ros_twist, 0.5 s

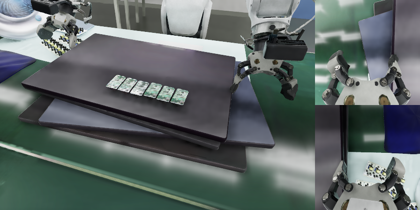R 446 -364 60, 66 -16 -74, -8 -99 14, 119. L 543 304 57, 67 7 -74, -4 -99 -13, 118. Camera 955 150 364, -70 -19 -68, -27 96 1

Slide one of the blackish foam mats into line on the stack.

right_twist: {linear: {x: -0.013, y: -0.003, z: 0.001}, angular: {x: -0.01, y: 0.01, z: -0.04}}
right_gripper: {position: 0.120}
left_twist: {linear: {x: 0.012, y: -0.009, z: -0.002}, angular: {x: 0.00, y: 0.00, z: -0.03}}
left_gripper: {position: 0.120}
